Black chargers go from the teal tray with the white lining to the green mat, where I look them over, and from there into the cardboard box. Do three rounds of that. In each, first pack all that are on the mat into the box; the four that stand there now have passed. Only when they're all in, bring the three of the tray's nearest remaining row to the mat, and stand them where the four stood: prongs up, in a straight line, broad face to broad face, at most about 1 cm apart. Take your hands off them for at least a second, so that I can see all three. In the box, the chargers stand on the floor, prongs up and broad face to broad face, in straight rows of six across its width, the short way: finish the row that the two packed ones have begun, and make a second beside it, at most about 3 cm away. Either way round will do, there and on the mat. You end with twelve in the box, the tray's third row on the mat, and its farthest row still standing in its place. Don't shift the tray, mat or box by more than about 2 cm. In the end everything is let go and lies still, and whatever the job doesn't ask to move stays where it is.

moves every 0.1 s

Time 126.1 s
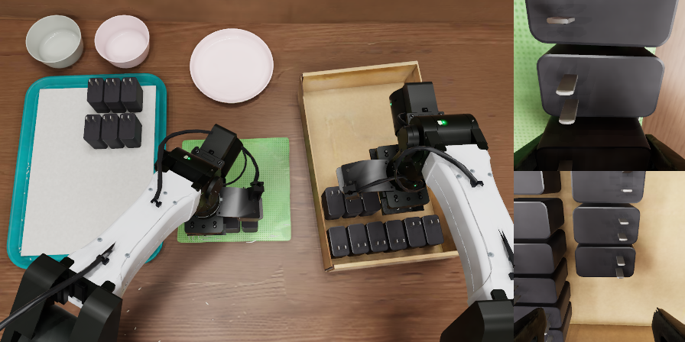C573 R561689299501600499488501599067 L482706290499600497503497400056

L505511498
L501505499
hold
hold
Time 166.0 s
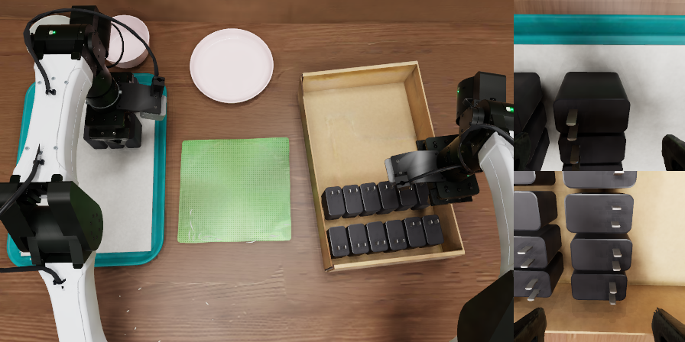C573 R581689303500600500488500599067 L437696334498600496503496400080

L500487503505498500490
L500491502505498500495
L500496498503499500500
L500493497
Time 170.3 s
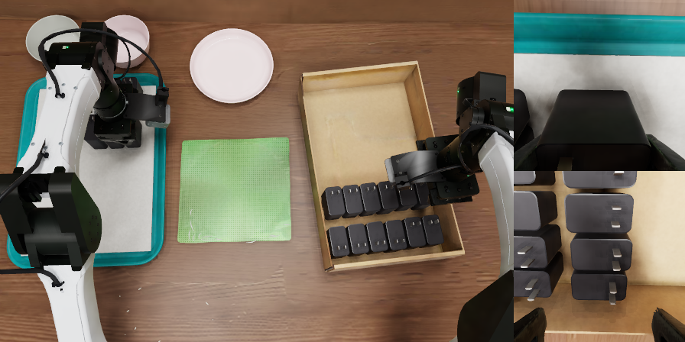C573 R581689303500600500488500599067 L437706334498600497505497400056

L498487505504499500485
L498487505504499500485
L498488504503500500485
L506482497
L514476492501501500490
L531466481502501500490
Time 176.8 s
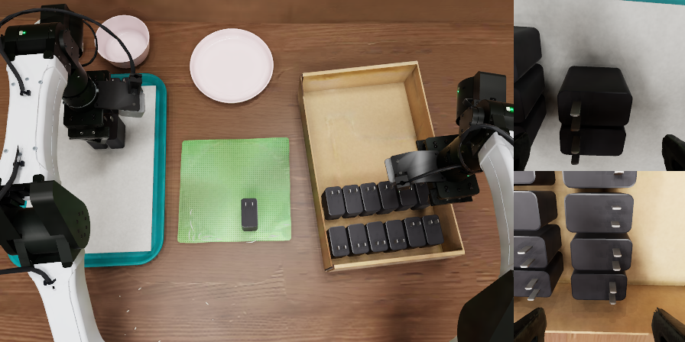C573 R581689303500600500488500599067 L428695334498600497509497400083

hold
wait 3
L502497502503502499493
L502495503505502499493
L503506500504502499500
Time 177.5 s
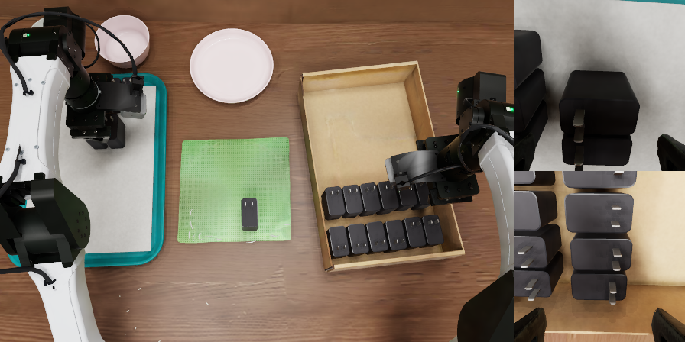C573 R581689303500600500488500599067 L428699335498600498507498400077

L502510499503501499500
L502512497501500499500
L502514495499500499500
L502507496
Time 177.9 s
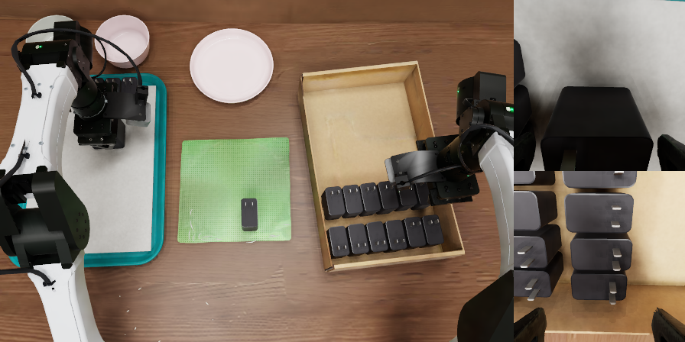C573 R581689303500600500488500599067 L428706334498600497507497400077

L502502497
L502498498
L502496498
L502496498
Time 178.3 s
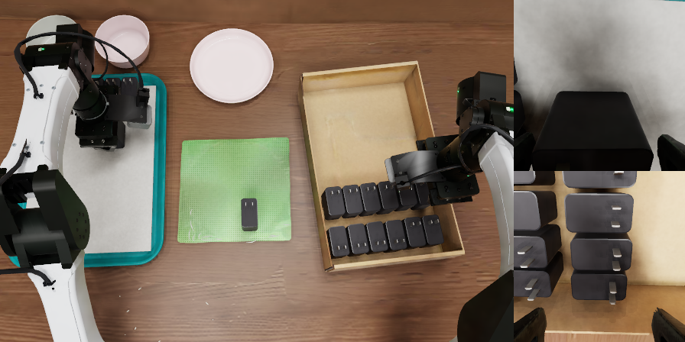C573 R581689303500600500488500599067 L428708334498600496507496400077

L501495499
L501494499
L501494500
L501493500
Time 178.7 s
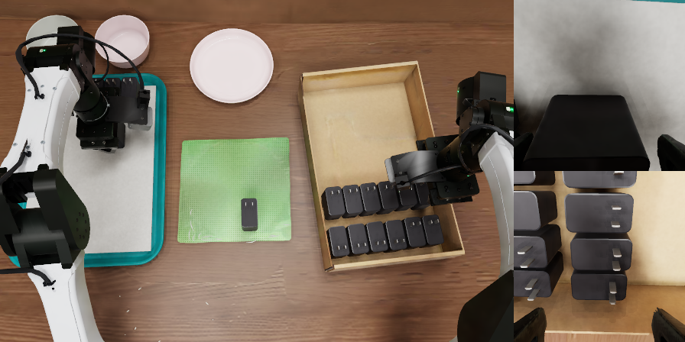C573 R581689303500600500488500599067 L428709333499600495507495400077

L500492501
L500492501
L500492502
L500495502
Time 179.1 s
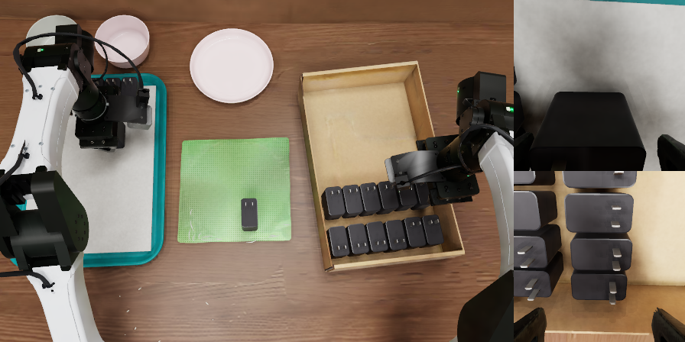C573 R581689303500600500488500599067 L429707333499600496507496400077

L500498501
hold
hold
L497493503501499501464
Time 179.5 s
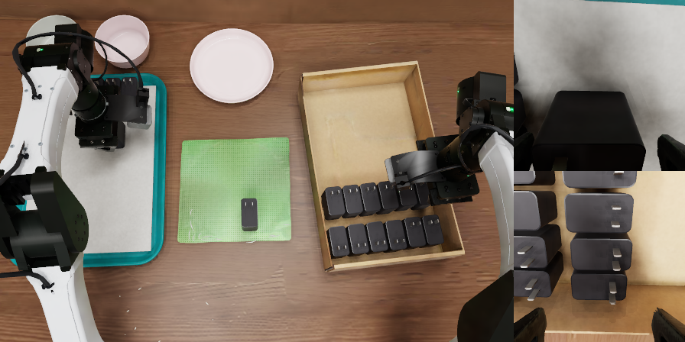C573 R581689303500600500488500599067 L429706333499600497507497400067

L495487505503499501464
L495487506504499501483
L496489505503499501485
L496489505503499501485
L496489505503499501485
L504484499502500501490
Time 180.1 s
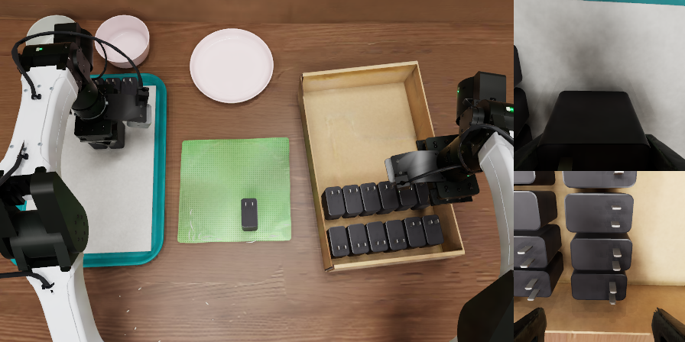C573 R581689303500600500488500599067 L429706334499600497507498400056

L511478493501500500490
L527470483
L541468474501500500490
L555475463
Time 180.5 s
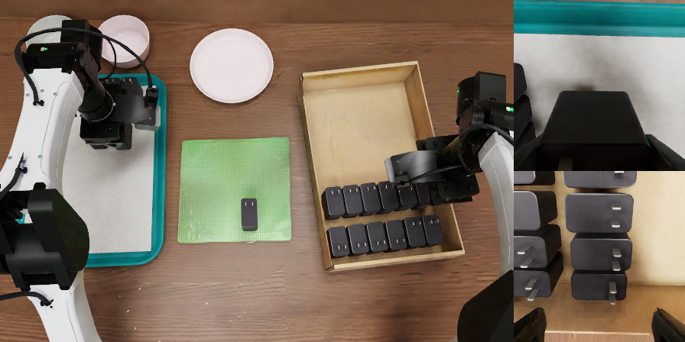C573 R581689303500600500488500599067 L438696328499600500504500400056

L561483457500499500490
L562493454
L561499452499496500490
L561504451499496500490
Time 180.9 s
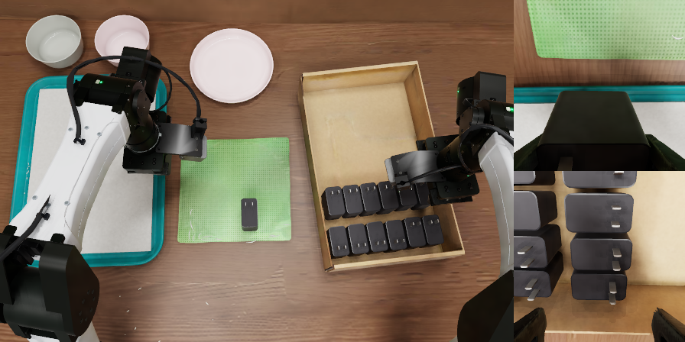C573 R581689303500600500488500599067 L457691315499600502500502400056

L560505451499495500490
L557506453498495500490
L553507456498494500490
L542512465498493501490
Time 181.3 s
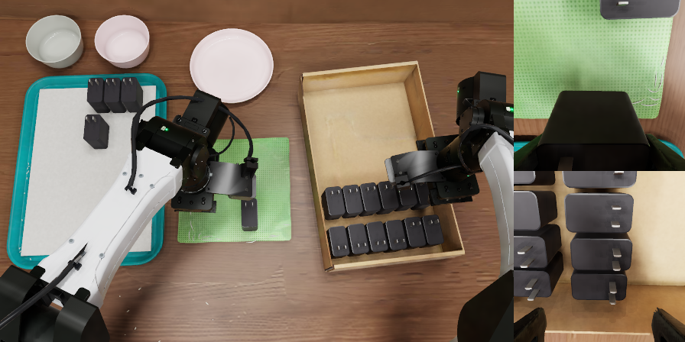C573 R581689303500600500488500599067 L481691297501600502497502400056

L533517472498493501490
L517526482496493503490
L505532488495494504490
L498528493495495504490
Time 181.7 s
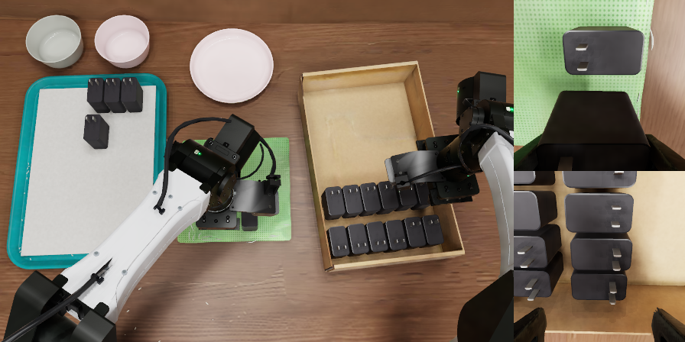C573 R581689303500600500488500599067 L488695292502600502501502400056

L495525494494497505490
L495521494494498505490
L496520495495498504490
L496519495495498504490
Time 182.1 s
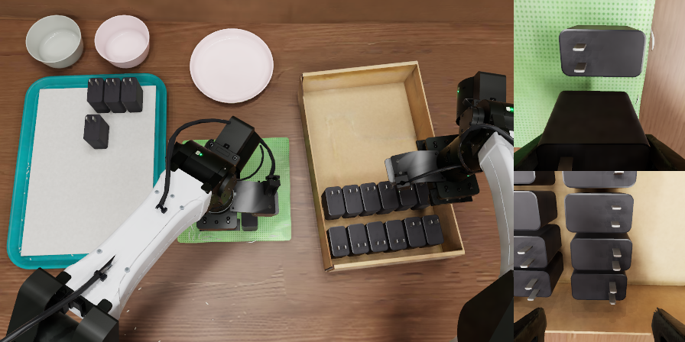C573 R581689303500600500488500599067 L488696292501600501502501400056

L496519495495499504490
L496519495495499504490
L496515496496499504490
L497509498498499503490
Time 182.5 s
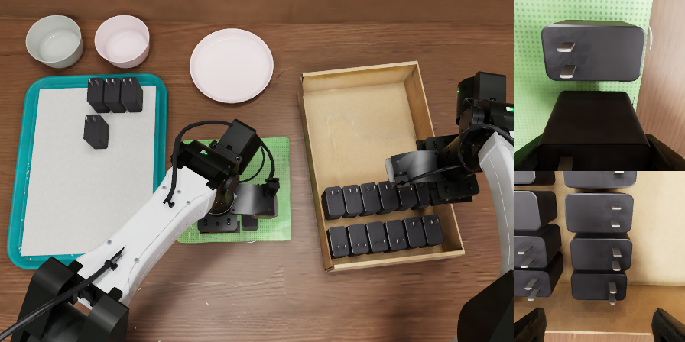C573 R581689303500600500488500599067 L487700290499600497503497400056

L498503500
L498501500
hold
hold
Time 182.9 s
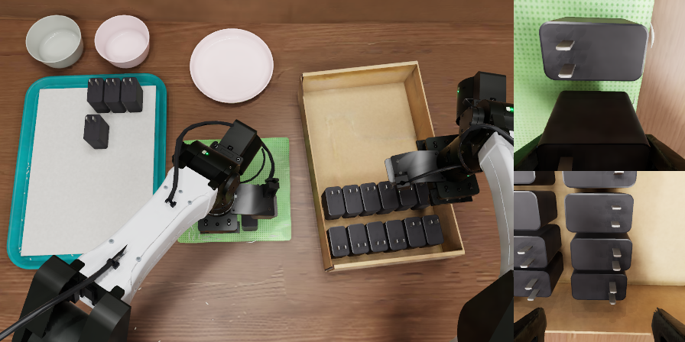C573 R581689303500600500488500599067 L487700290497600497504497400056

hold
hold
L503505500
L507509501
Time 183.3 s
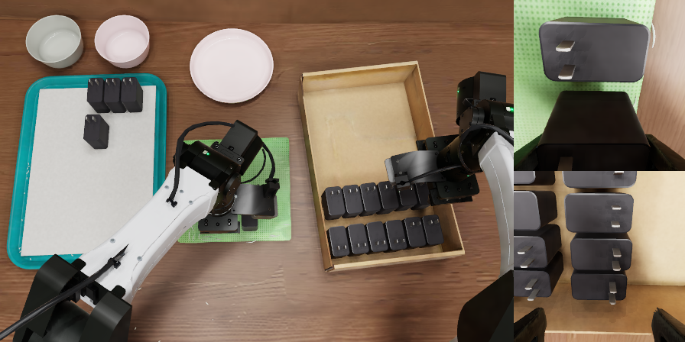C573 R581689304500600500488500599067 L487701291497600497504497400056

L511515501
L512517501
L508514500
L504510500
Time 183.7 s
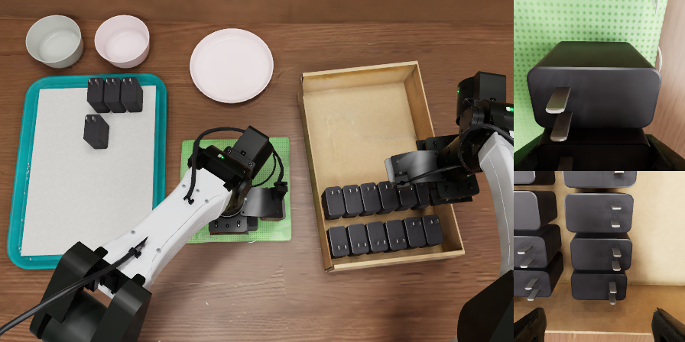C573 R581689304500600500488500599067 L491706291497600497503497400056

L501505500
L501502501
hold
hold
hold
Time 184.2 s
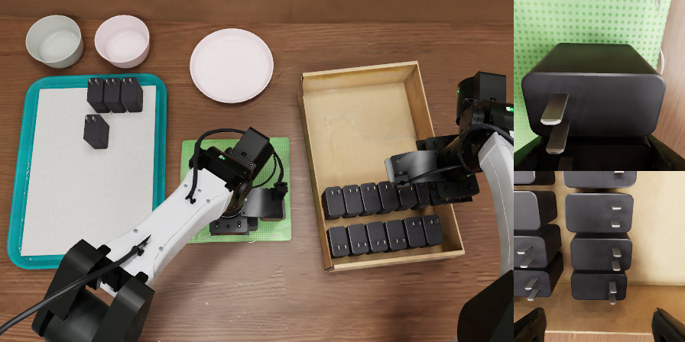C573 R581689304500600500488500599067 L491707291497600497504497400056

L504490505503500498528
L507481509506500496528
L505470510506500496518
L503459511506499496500
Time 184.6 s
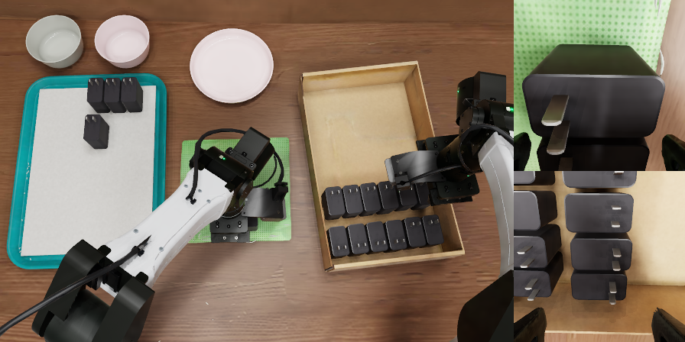C573 R581689304500600500488500599067 L491707291496600497504497400082

L496435515507498495500
L489416519508497495500
L466434532508498496500
L444461545506499497500
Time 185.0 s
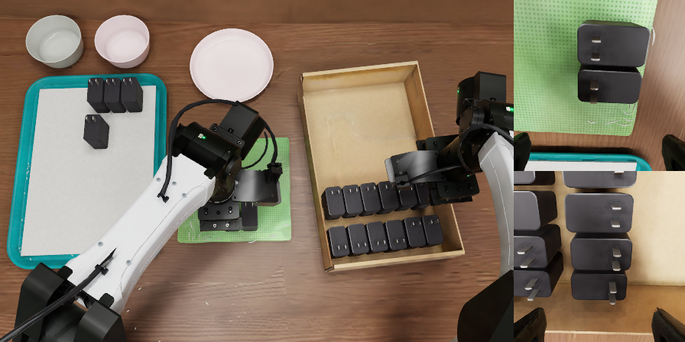C573 R581689304500600500488500599067 L485689296498600499508499400082

L425484546
L421492545501504500500
L423495544502506500500
L424495544502507500500
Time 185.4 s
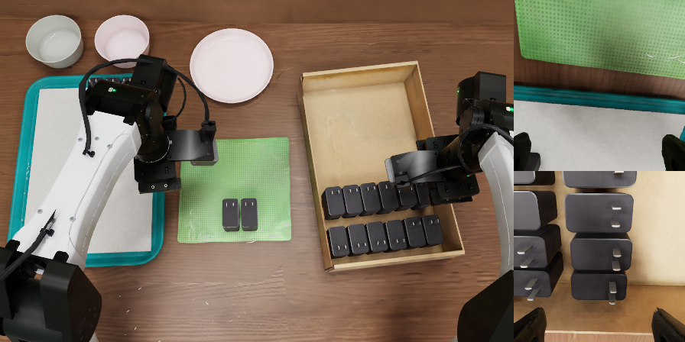C573 R581689304500600500488500599067 L458688311498600499513499401082

L424493544502507500500
L423493544502507500500
L425495542503507500500
L427495540503507500500
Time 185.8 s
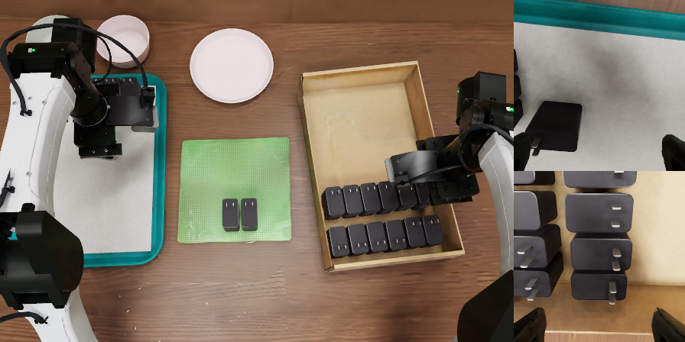C573 R581689304500600500488500599067 L433688325497600499512499401082

L441502533502507500500
L453509528503507500500
L479516516501507499500
L498519507499507498500
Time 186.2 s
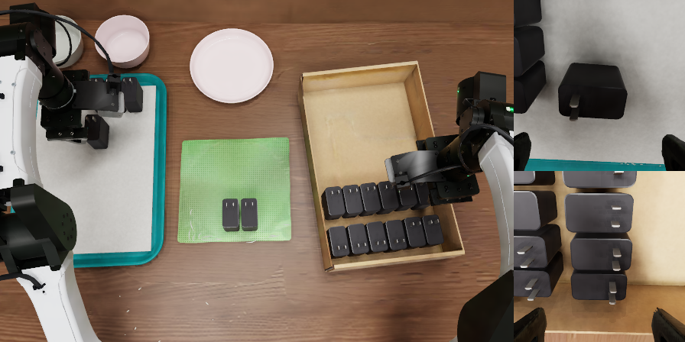C573 R581689304500600500488500599067 L419693333497600499509499400082

L504510503500506498500
L504505501500504498500
L504503499499503498500
L504501500500503498500
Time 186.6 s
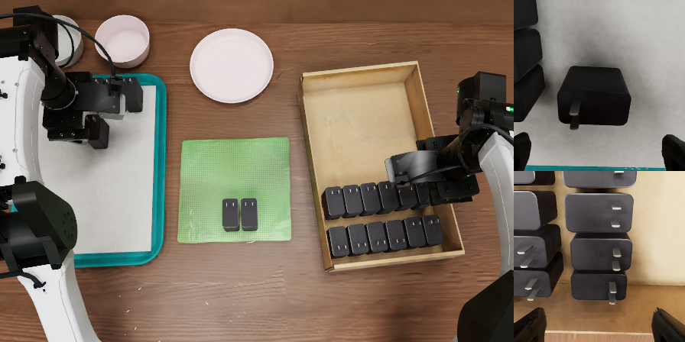C573 R581689304500600500488500599067 L419694333497600499507499400082

L504501500500503498500
L503501500
L503501500
L503501500
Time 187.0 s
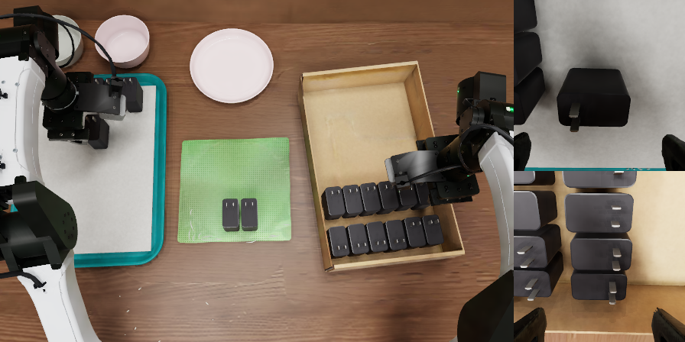C573 R581689304500600500488500599067 L420695333498600499505499400082

L502501500
hold
hold
hold
